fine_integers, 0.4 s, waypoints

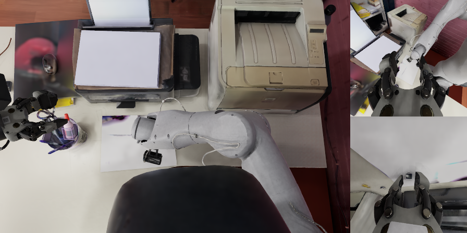R 362 69 16, 16 -4 -99, 27 96 0, 30. L 344 272 457, 38 -85 -36, -88 -46 16, 55. Camera 188 5 1017, 23 -1 -97, -4 -100 0
36206,6864,1566,4010,29451,-332,2986,34354,27226,45663,18866,-10049,11523,5546

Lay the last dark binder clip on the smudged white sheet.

36207,6844,2067,3864,29469,-323,3292,34343,27212,45666,18849,-10044,11538,5567
